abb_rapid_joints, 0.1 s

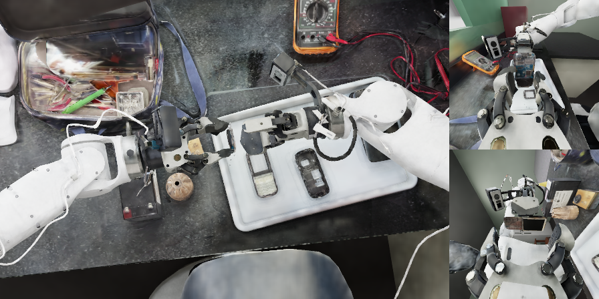R joints -13 -36 1 -92 75 -15 54, 390 -35 188, -6 100 1, 0 1 -100, 108. L joints 7 -39 13 -102 29 -28 27, 386 -7 188, 9 -100 0, -100 -9 1, 35. Camera 192 17 1148, 18 -2 -98, -11 -99 0
T_ROB_R: MoveAbsJ [-13.5,-36.2,1.1,-92.1,75.1,-14.5,54.2], vmax, fine, tool0;
T_ROB_R: g_MoveTo 108.2;
T_ROB_L: MoveAbsJ [7.0,-38.7,12.7,-101.8,28.8,-27.9,27.1], vmax, fine, tool0;
T_ROB_L: g_MoveTo 34.6;

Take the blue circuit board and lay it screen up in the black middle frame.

T_ROB_R: MoveAbsJ [-13.4,-36.8,1.0,-92.4,74.8,-14.3,53.5], vmax, fine, tool0;
T_ROB_R: g_MoveTo 108.3;
T_ROB_L: g_MoveTo 28.7;
